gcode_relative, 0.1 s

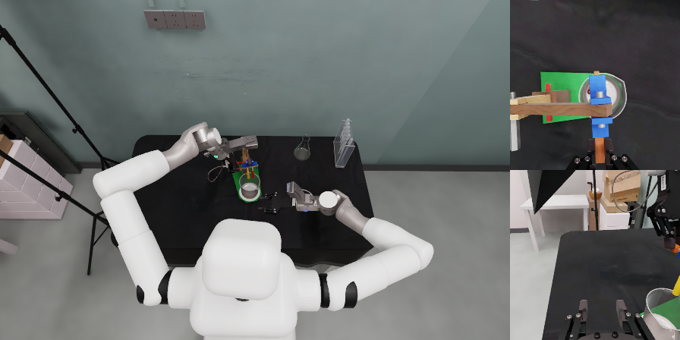R 356 -51 194, 7 96 -26, 100 -8 0, 37. L 499 55 224, 11 -37 -92, -98 -20 -3, 11. Camera -128 -15 1243, 52 0 -85, 2 -100 2

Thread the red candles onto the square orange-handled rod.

T1 G91 G1 X0.0 Y0.0 Z0.0 A0.0 B0.0 C0.0 S37.0
T2 G91 G1 X0.0 Y-0.8 Z0.0 A-0.1 B0.0 C0.6 S0.0
